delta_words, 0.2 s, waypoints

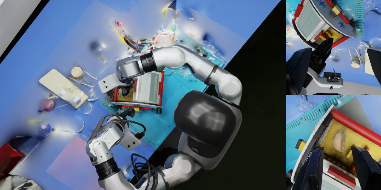R -73 1086 216, -12 96 -24, -38 18 91, 34. L -67 981 106, 11 91 40, -79 32 -52, 73. Camera 1206, 0 98 18, 100 0 0

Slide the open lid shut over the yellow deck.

R up 1 tipnear 1 open 1 L right 0 tipaway 0 open 1
